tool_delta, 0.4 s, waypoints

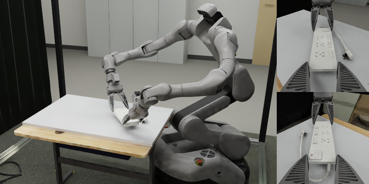R -112 775 1823, 26 71 -65, -92 -1 -38, 89. L -38 776 1640, -27 72 64, 93 2 37, 90. Camera 826, 0 34 94, 100 0 0

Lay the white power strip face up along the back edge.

R502507502501501501461 L500494500499501498461
